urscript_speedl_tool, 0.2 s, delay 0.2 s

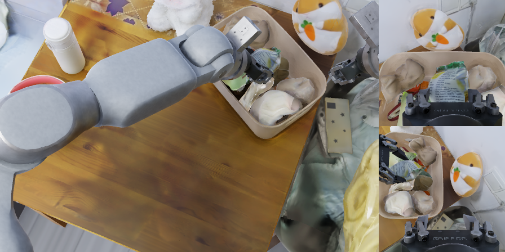R 309 864 456, -2 91 42, 80 -24 55, 64. L 166 994 525, 48 79 38, 60 2 -80, 65. Camera 1156, 0 94 35, 100 0 0

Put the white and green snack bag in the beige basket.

speedl(in_tool([0.000, 0.000, 0.000, 0.00, 0.00, 0.00]), a=5) # right
rq_move(94) # right
speedl(in_tool([-0.014, 0.000, 0.025, 0.00, 0.00, 0.00]), a=5) # left
rq_move(193) # left
